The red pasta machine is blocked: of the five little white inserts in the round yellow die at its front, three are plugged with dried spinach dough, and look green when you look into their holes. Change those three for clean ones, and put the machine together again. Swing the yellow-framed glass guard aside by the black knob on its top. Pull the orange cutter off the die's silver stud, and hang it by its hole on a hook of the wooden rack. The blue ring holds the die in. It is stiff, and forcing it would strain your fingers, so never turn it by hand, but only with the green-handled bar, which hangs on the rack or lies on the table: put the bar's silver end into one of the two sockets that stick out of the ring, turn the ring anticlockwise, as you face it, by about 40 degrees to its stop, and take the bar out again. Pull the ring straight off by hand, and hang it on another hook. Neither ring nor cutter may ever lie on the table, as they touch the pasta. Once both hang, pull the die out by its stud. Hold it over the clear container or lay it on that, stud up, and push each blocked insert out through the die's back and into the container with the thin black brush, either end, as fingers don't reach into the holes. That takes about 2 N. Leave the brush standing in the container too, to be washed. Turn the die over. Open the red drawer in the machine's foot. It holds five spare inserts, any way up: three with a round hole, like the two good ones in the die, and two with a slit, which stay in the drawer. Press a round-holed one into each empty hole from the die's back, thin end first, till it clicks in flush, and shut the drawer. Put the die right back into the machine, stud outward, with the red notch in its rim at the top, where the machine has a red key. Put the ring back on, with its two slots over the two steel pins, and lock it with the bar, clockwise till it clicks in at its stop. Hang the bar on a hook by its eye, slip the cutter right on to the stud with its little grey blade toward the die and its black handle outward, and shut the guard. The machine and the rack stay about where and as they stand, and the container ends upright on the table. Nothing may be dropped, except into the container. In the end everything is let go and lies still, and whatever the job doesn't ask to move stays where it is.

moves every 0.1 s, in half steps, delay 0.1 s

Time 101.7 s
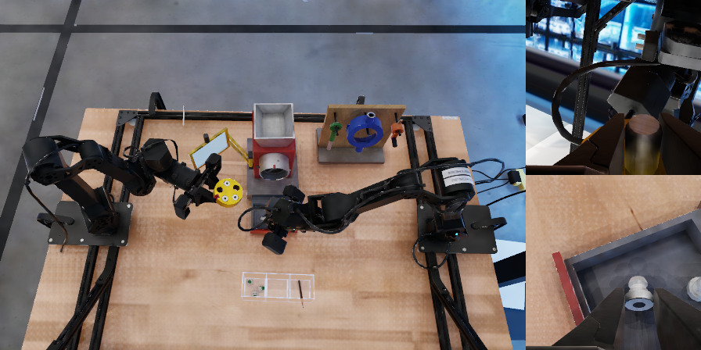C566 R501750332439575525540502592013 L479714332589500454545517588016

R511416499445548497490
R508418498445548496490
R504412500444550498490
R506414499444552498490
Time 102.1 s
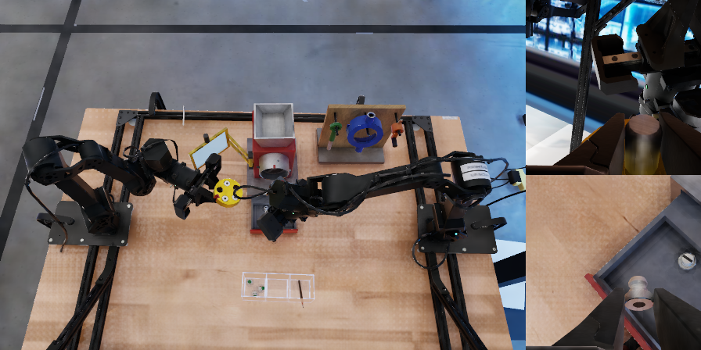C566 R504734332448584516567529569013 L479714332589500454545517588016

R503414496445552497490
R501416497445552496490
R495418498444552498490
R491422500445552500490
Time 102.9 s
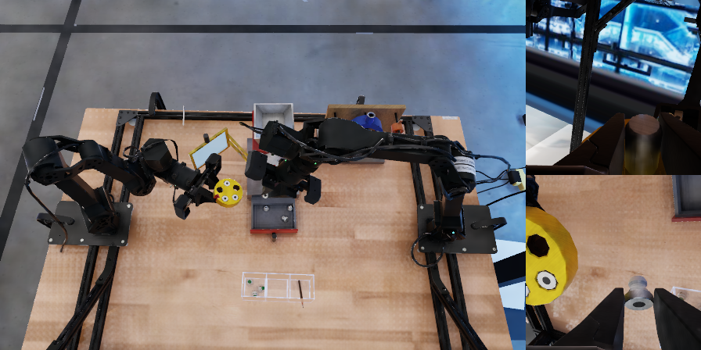C566 R500703332451586487586545475013 L479714332589500454545517588016

R458460514440548504490
R452468516441546506490
R454482520445542506490
R459496520447538505490
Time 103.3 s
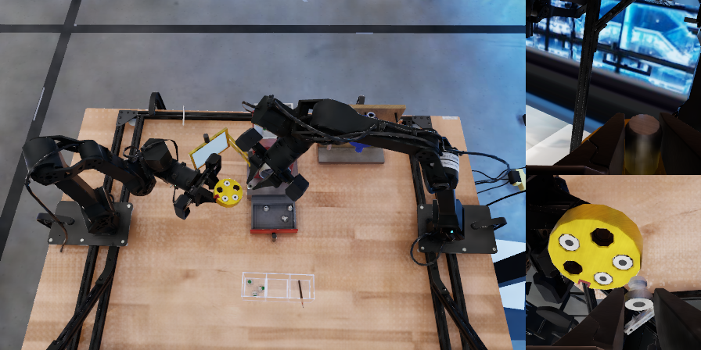C566 R491696334441576472568528433013 L479714332589500454545517588016

R471512518458530505490
R482522513469524504490
R489526505486512502490
R491524500494504501490
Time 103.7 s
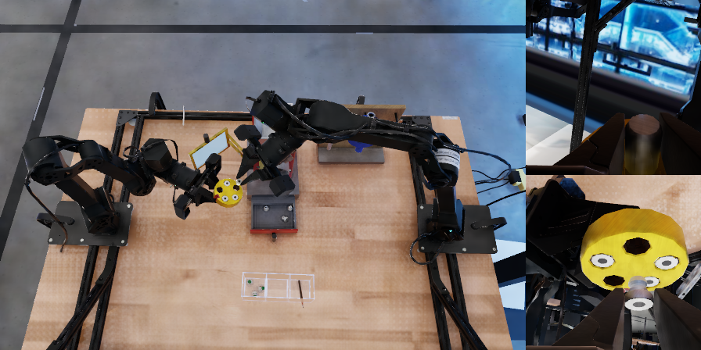C566 R485700338433566467552510415013 L479714332589500454545517588016

R496512500
hold
hold
hold
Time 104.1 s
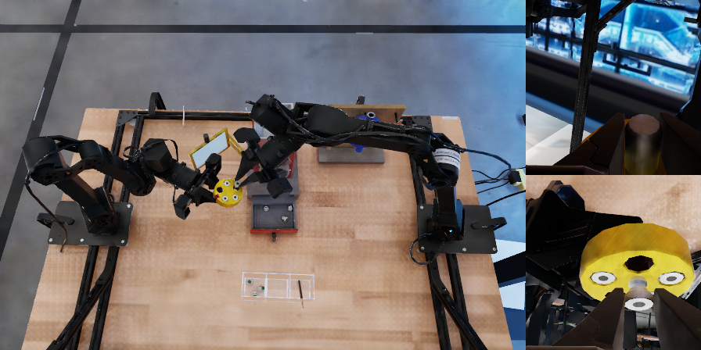C566 R485702338432565467551509414013 L479714332589500454545517588016

hold
R499504498501500497490
R498512496503500496490
R496518497
R496518500
R496516500
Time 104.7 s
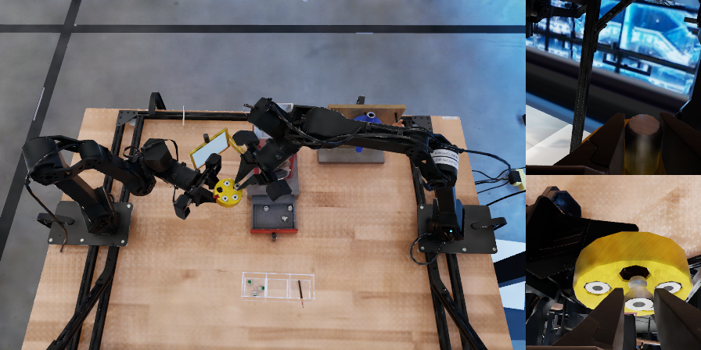C566 R484704337433567467551509415013 L479714332589500454545517588016

R496514500
R498510501
R500504500
hold
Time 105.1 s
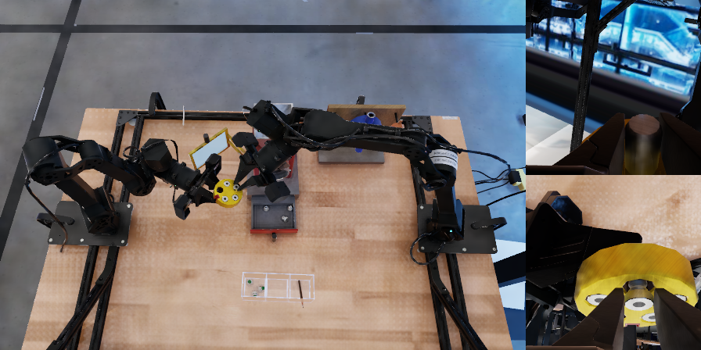C566 R484706337433567467551509415013 L479714332589500454545517588016

R500504500
R500504500
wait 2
R500502500499500498514
R500502500499500498506
R503494501
R504482503
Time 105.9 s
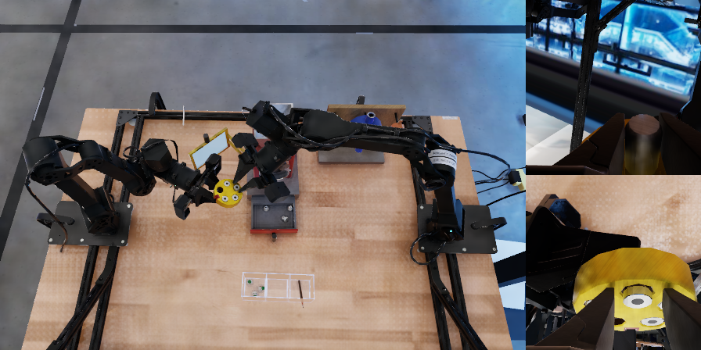C566 R484706337434567467551509415020 L479714332589500454545517588016

R497482508499500503500
R491484513
R489496514499500503500
R491504509
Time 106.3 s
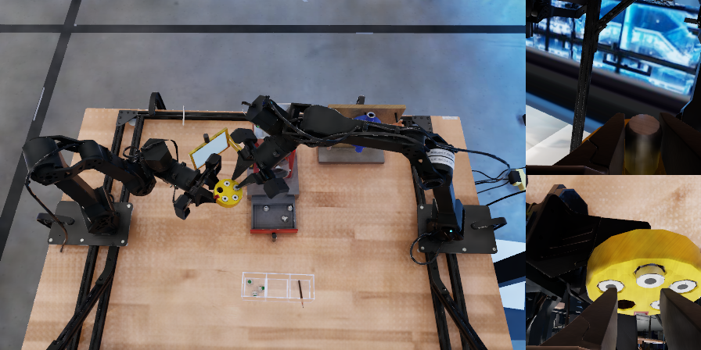C566 R483703338433566467551509414019 L479714332589500454545517588016

R493510503
R494512501
R496512500
R497514499
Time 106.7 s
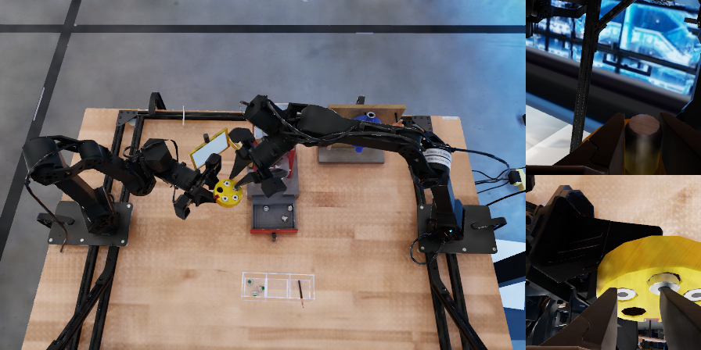C566 R481705339432566467551509414019 L479714332589500454545517588016

R497510499
hold
hold
hold
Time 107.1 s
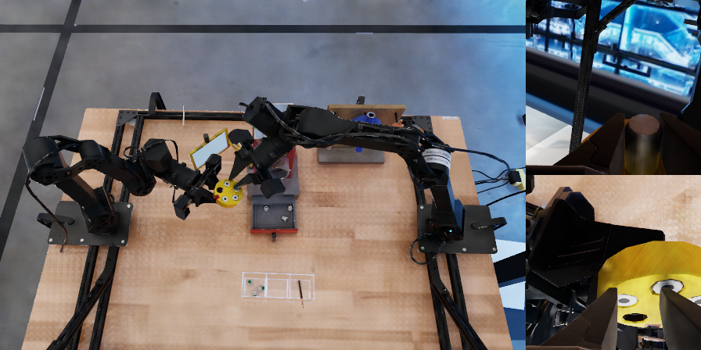C566 R481706339432565467551510414019 L479714332589501454545517588016

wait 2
R509478500
R517452503503498501500
R539454499523484491500
R558466496543472484500 L500504500
R569498491557462479500
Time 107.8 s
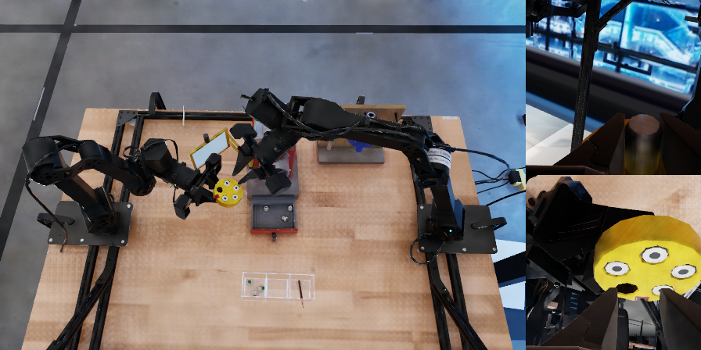C566 R486700339437571468557514419019 L479714332589500454545516588016

R567526492558458481500
R560544496557456484500
R557552495557454484500
R550562498556452487500
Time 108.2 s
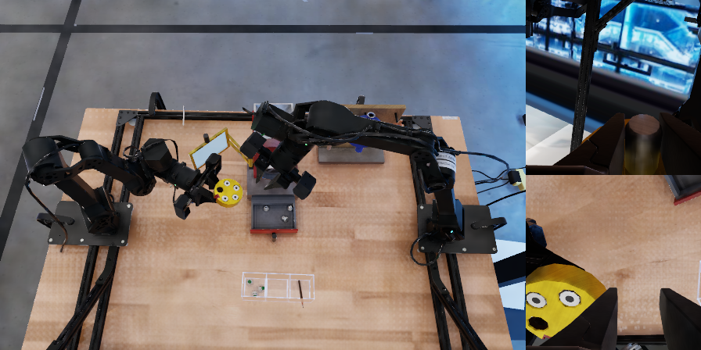C566 R499706337456588483581531450019 L479714332589500454545517588016

R545566496555448489500
R540572496551448491500
R538572495549446492500
R535574494550444494500
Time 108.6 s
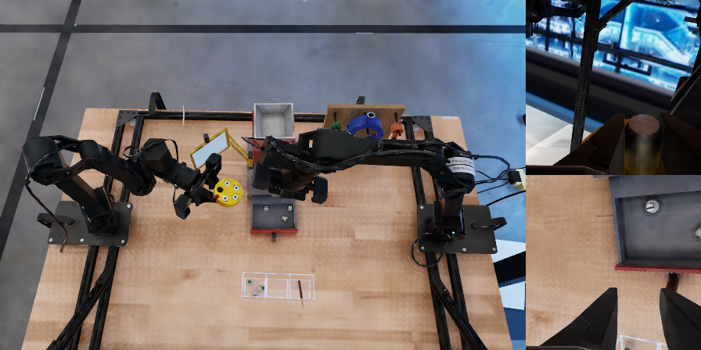C566 R509720336467594502594534495019 L479714332589500454545517588016

R532574493550444494500
R529572491548444495500
R525568488547442495500
R523560487543444497500
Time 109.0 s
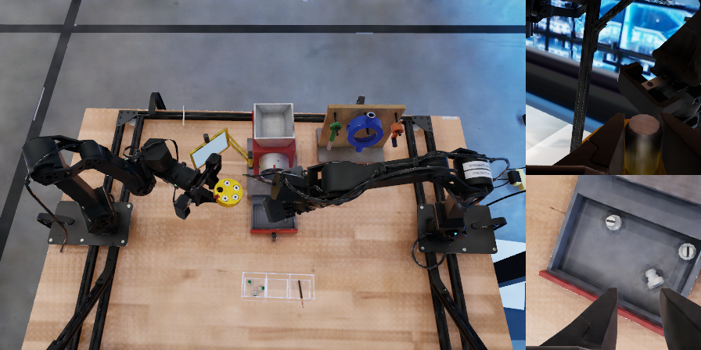C566 R515735334467592519588523543019 L479714332589500454545517588016

R521554488541448498500
R516542488534458497500
R512532488528466498500
R505516491518476500500
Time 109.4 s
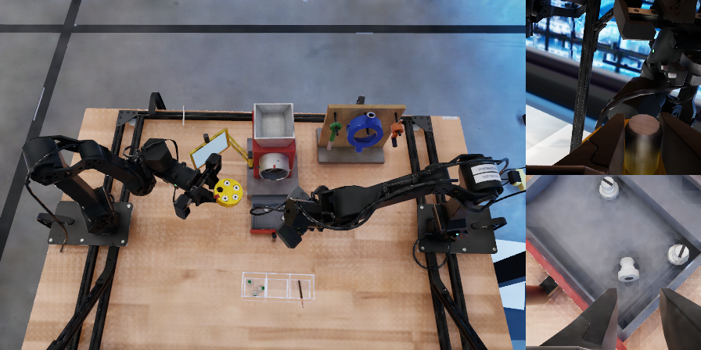C566 R520746332460587530567505574019 L479714332589500454545517588016

R504510494513482500500
R499502498507492501500
hold
R498496501
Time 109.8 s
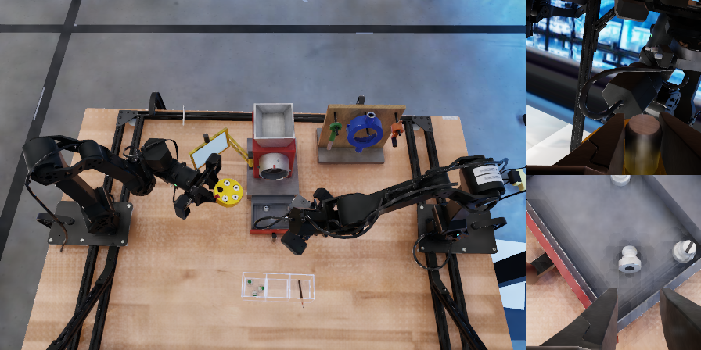C566 R520748331458585532559499581019 L479714332589500454545517588016

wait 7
R489514505
R478528510500502500500
R478530510
R484524508
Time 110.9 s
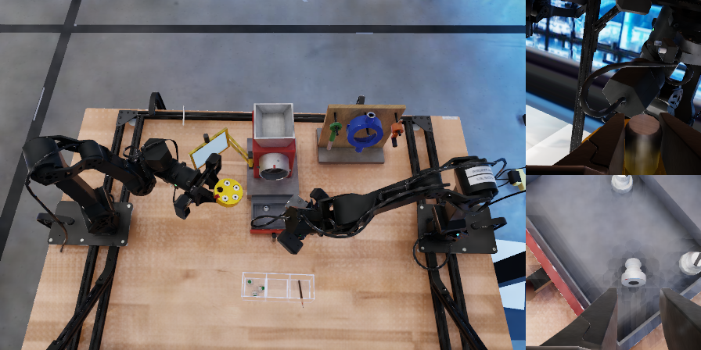C566 R518751332457584533560500580019 L479714332589500454545517588016

R490520507
R492518506
R495510503
R500506500
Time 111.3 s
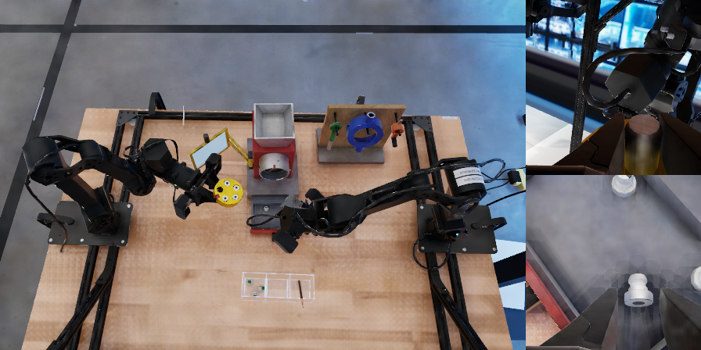C566 R516755333457584533561500580019 L479714332589500454545517588016

hold
hold
R500502500500500500481
R502502499500500500481
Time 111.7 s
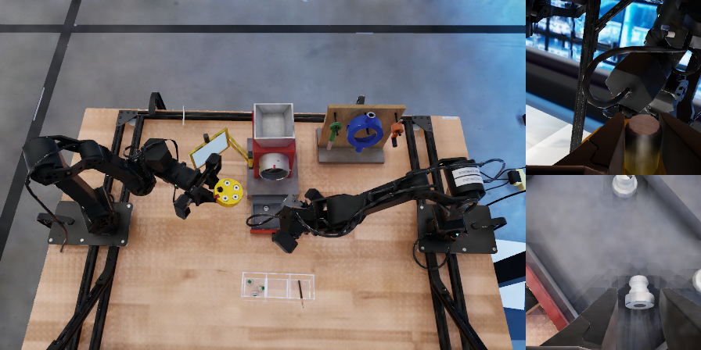C566 R515755333457584533561500580016 L479714332589500454545517588016

R502500499500500500488
R499500498500500500488
R500502500500500500488
R510476493498500501490
R519450484496502502490
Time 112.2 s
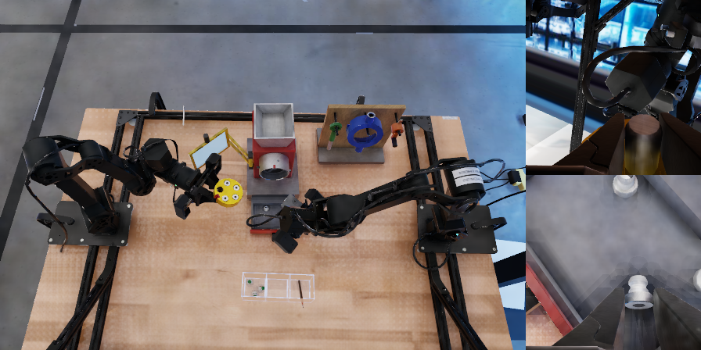C566 R516754333457584533560500580013 L479714332589500454545517588016

R498418481481520511490
R471398485465536519490
R458386491451548523490
R458384491447550523490
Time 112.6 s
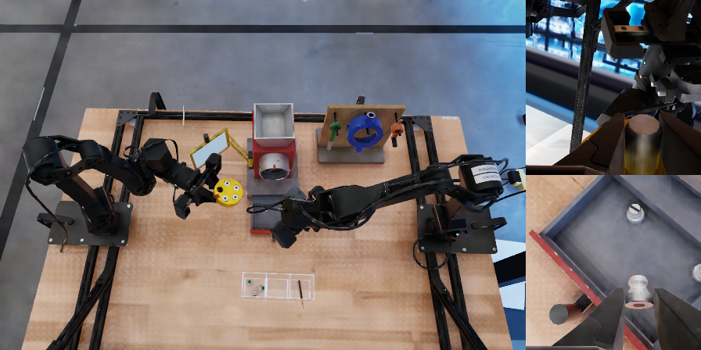C566 R514738330455585527572517567013 L479714332589500454545517588016

R462388496443552521490
R465392497441552520490
R467404500438550514490
R470412501437550512490
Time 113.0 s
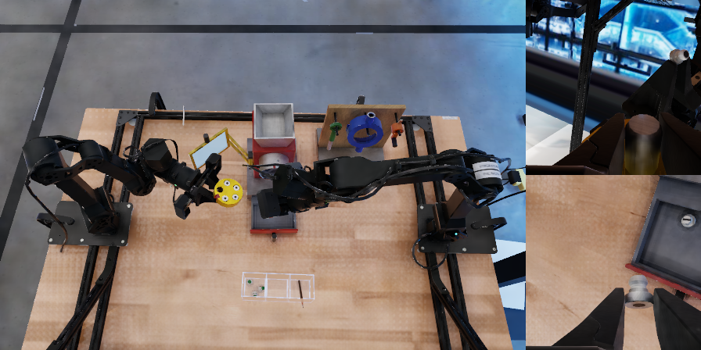C566 R506716329450586511585547524013 L479714332589500454545517588016

R468422507435548509490
R466434508435546507490
R461444512434544505490
R455454513434542505490
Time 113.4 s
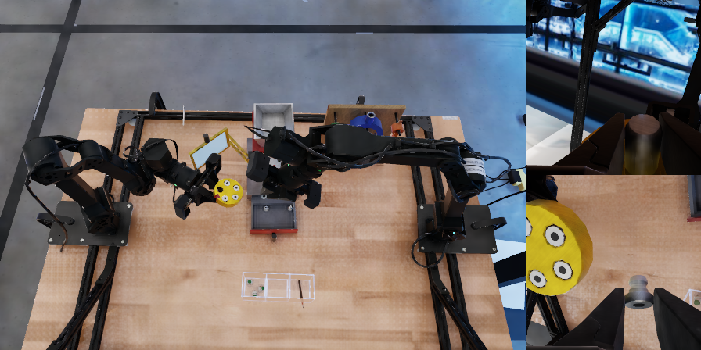C566 R499702331445583491581551472013 L479714332589500454545517588016

R445468515430540507490
R440474518428538508490
R434484519432534511490
R432488515435530513490
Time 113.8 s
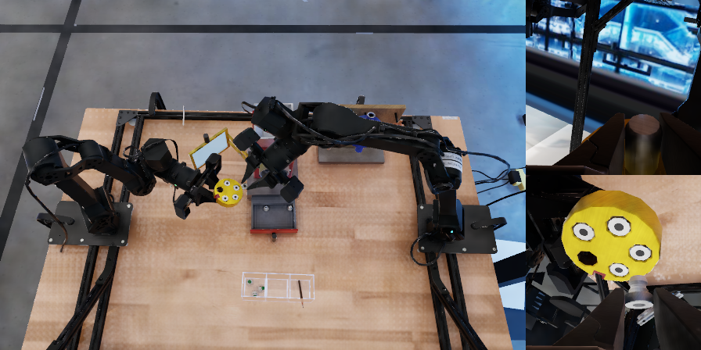C566 R487696334436571472565530430013 L479714332589500454545517588016

R443498505448520516490
R454504502459514515490
R472514498478506510490
R486522498493502503490
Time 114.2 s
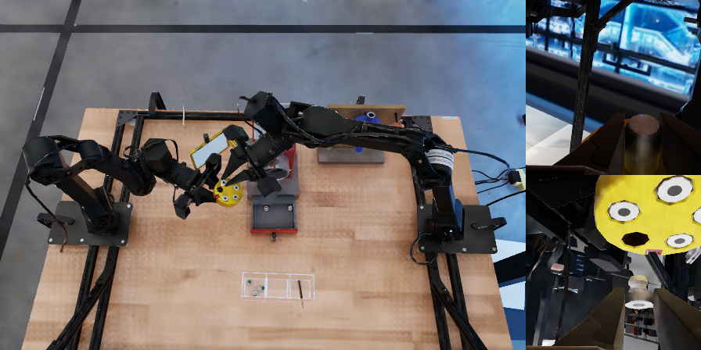C566 R477696335425553461551510415013 L479714332589500454545517588016

R496518500
R498506501
hold
hold
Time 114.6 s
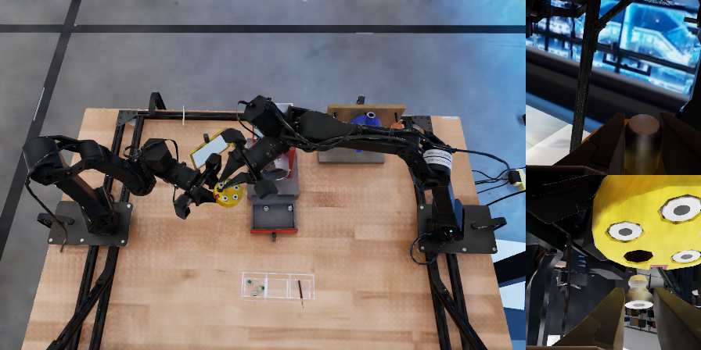C566 R475699335424552461551509414013 L479714332589500454545517588016

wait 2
R496508497501500497490
R494516496501498493490
R495520498501498493490
R496516500
R495514498
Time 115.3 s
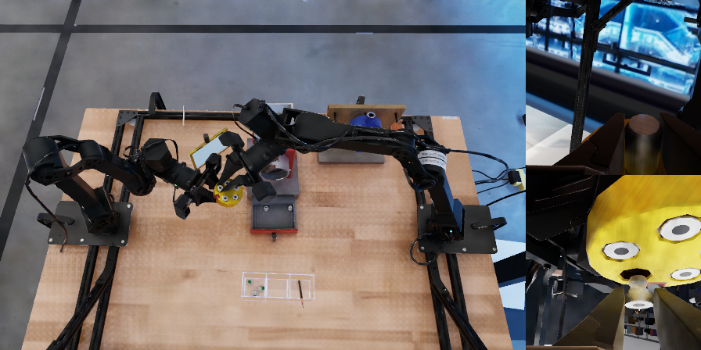C566 R475702334426555460552508415013 L479714332589500454545517588016

R496516500
R497512499
R498504501
hold
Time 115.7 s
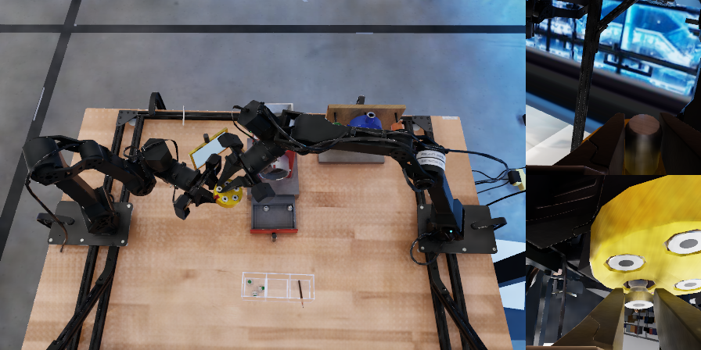C566 R474703334426554460552508415013 L479714332589500454546517587016

R500504500
R500506500
R500506500
hold
R500504500
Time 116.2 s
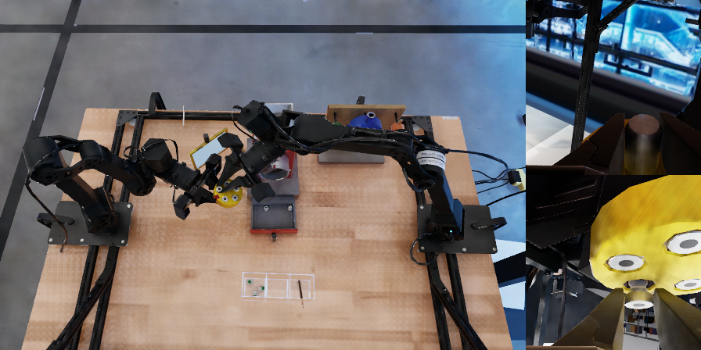C566 R474703334426554460552508415013 L479714332589500454546517587016

hold
R500502500500502500514
R500504500500502500506
R501498502
R506486504
R500482509499500503500
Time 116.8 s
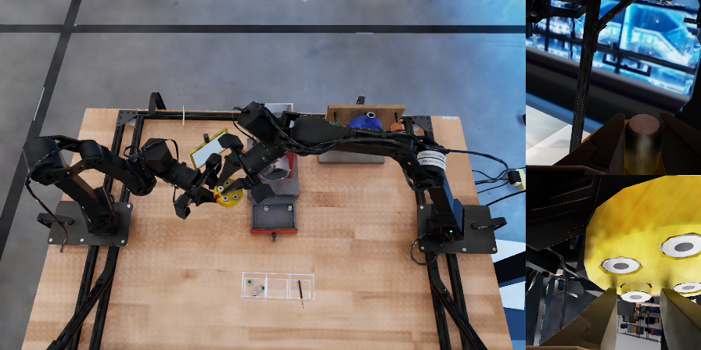C566 R474703334426555461551508415019 L479714333589500454545517588016

R494484514499500507500
R490492511499500507500
R490504507
R493508503
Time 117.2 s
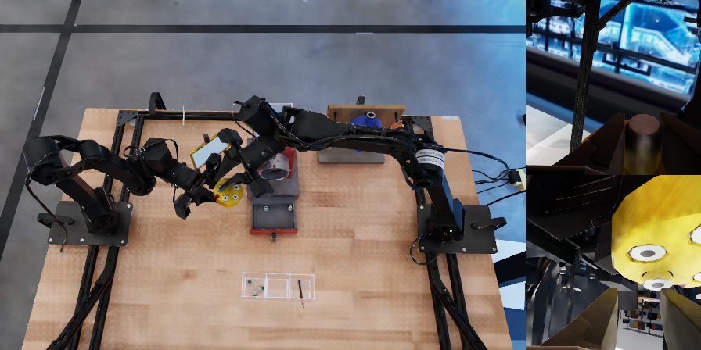C566 R473702337425552460551509414019 L479714333589500454545517588016

R496508500
R496508497
R496512502
R498506501
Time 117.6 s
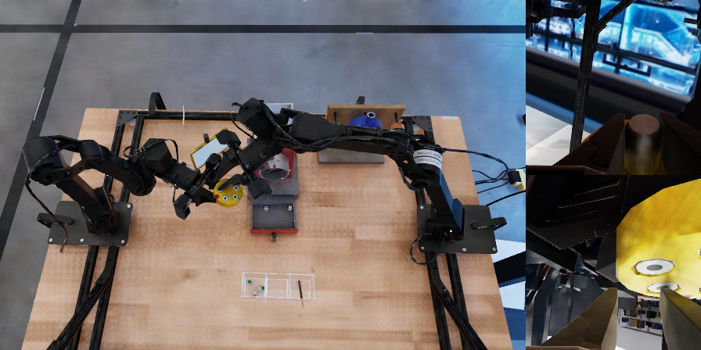C566 R472703337424552460551509415019 L479714332589500454545517588016

R500504500
hold
R500504500
hold
R507476501500500500490
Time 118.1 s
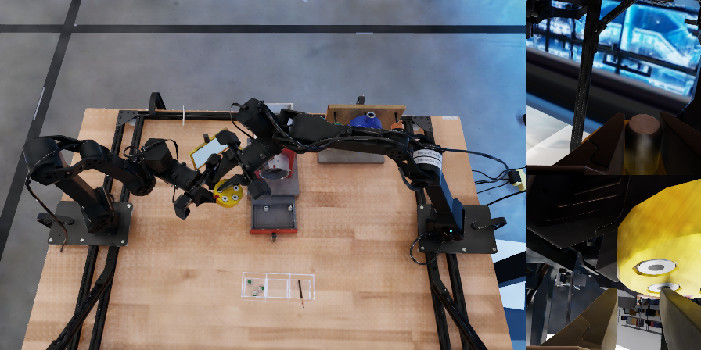C566 R472703337424551460551509415019 L479714332589500454545517587016

R513454500502500499490
R524450484530496492494
R530450470557494488500
R553480457569486482500
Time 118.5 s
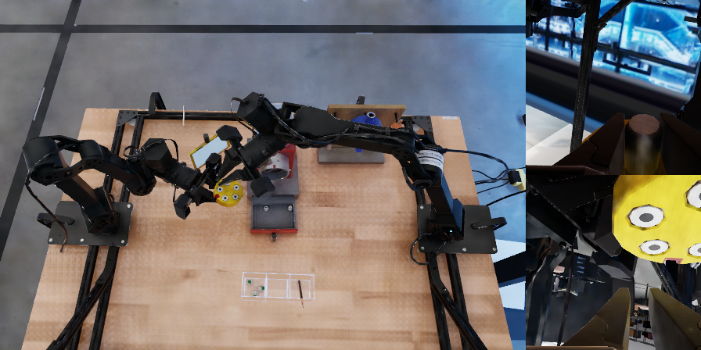C566 R475697335427559465553517417008 L480714333589500454545517588016

R568504456567480477500
R580532459566474475500
R584546462566470475500
R579566466562466477500
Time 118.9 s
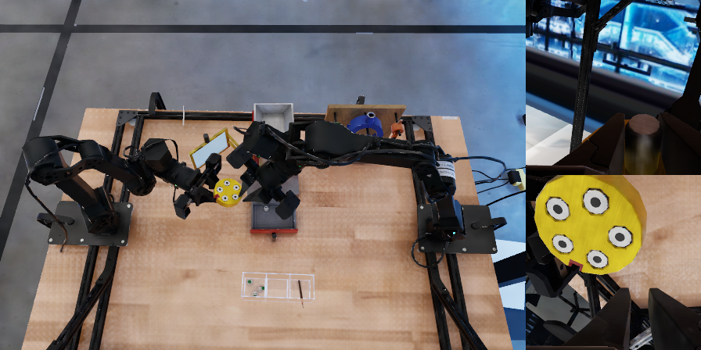C566 R489699326443581488571541442008 L479714332589500454545517588016

R576582473560462478500
R569596478557460484500
R559604480552460488500
R551608487548460493500
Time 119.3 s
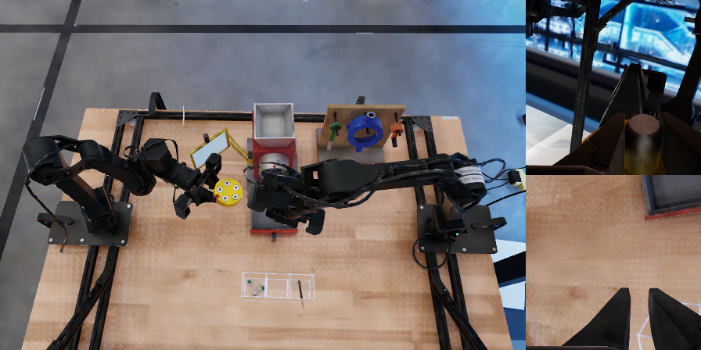C566 R504717320456590508588545483008 L479714332589500454545517588016

R548610490545462496500
R548606495544462499500
R547604495543462502500
R538590500535468503500
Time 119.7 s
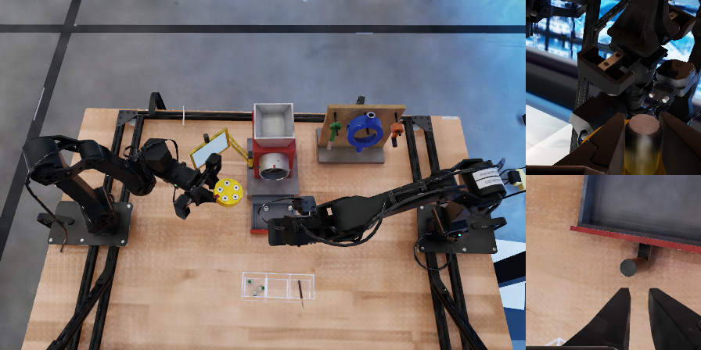C566 R515739318455586523589541521008 L479714332589500454545517588016

R529580504527474505500
R506554513512486503500
R493536521505496502500
R488512530
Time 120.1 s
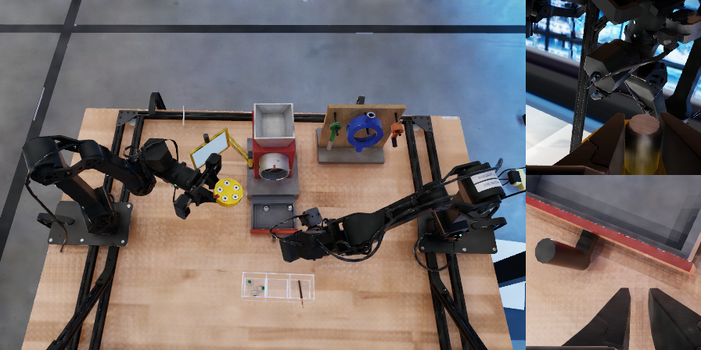C566 R519753320450581529583537541008 L479714332589500454545517588016

R496504533
R497496548
R496496562
R499496572
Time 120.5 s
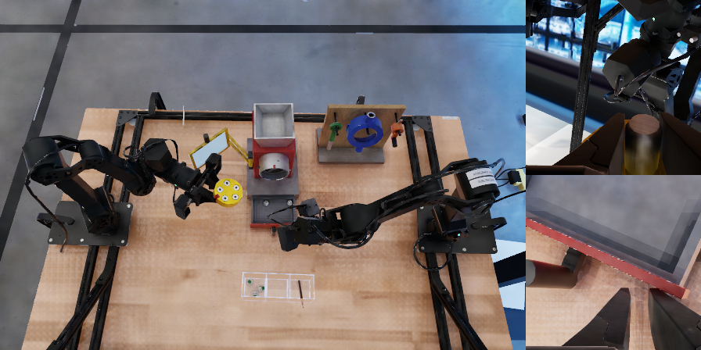C566 R519755328450581529583537541008 L479714332589500454545517588016

R497496572
R497494563
R496494557
R498496541
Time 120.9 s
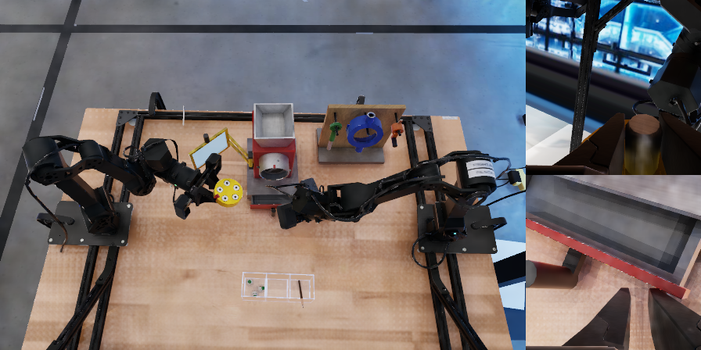C566 R519755341450582529584537540008 L479714332589500454545517588016

R497498530
R495494522
R497496521
R498496514
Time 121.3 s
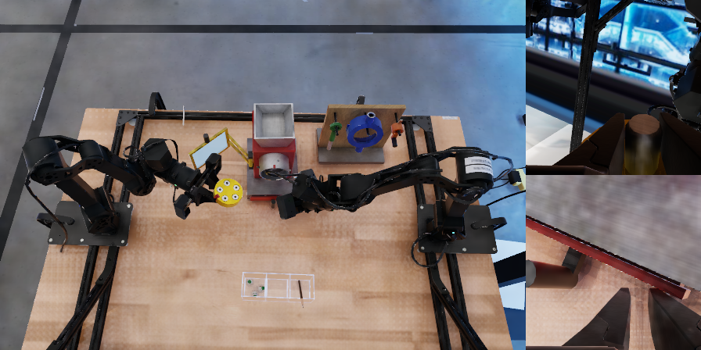C566 R518755347450582528583538541008 L479714332589500454545517588016

R499496507
R498494505
R497494508
R499496507
R498496505
R499496507
R499494507
R501496506
R498496505
R509480487505500502532 L506502499488494508490
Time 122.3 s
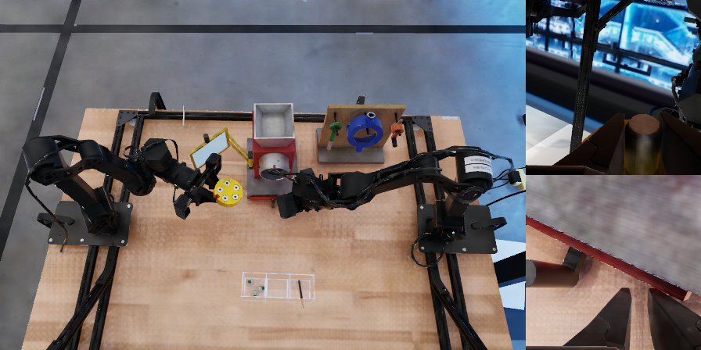C566 R518755347449582526583538541007 L479714332589500454545517588016

R521464465505500502532 L515500499475488517490
R530440470528488511521 L526504499459480526490
R533426480548474521500 L532506502451474532490
R523416493563470530500 L538508504445468533490
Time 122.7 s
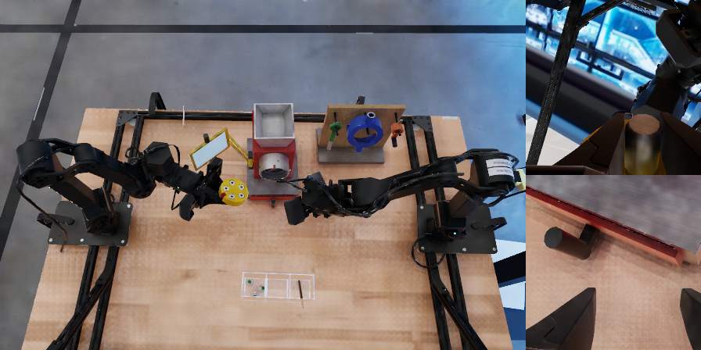C566 R523747343444576534579536550039 L483715332593504463532539586016

R511408499563472534500 L541510507445464533490
R505408506561474531500 L545512505446462530490
R503412507560476524500 L546512507448460530490
R503426505552482515500 L549512505449458527490
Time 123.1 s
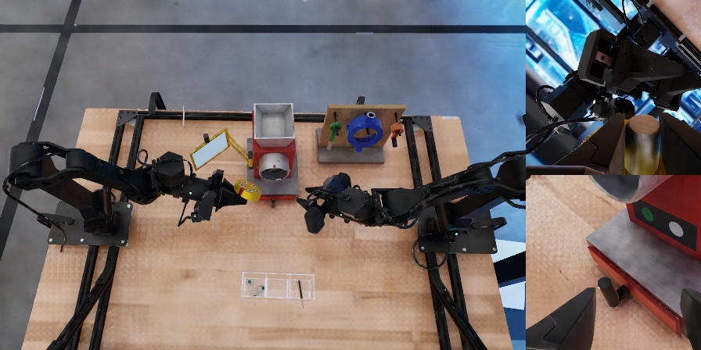C566 R525730343423544546559521578039 L491718333597517484499572569016

R502440504543486511500 L552514506450454524490
R500458504529490506500 L552512506450452522490
R501470502522492505500 L553512508450452522490
R501484502510496502500 L548508512455456522490
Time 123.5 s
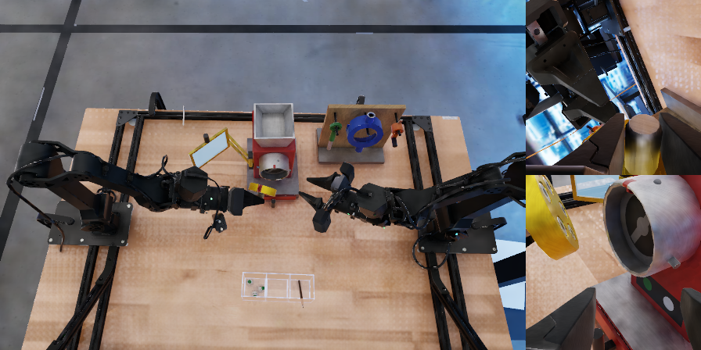C566 R525720344416527548550502587039 L501721334594532508467587536016

R501494497 L543506515460462519490
R500496500 L528502526471472514490
L518502538478480510490
R500496500 L507500539491490504490
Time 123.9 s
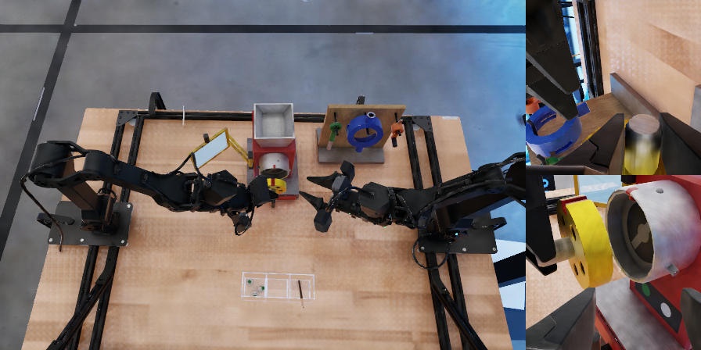C566 R525719344416526547548499587039 L508723339586547521451587504016

R500496500 L502498528
L500500513
hold
hold
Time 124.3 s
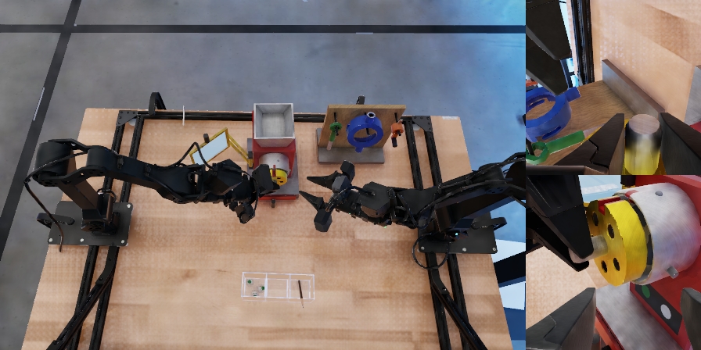C566 R525719344415526547548499587039 L509723343585549522450587500016

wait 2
L501500502
L502500504
L502500504
L501500506
L501498506
L501498506
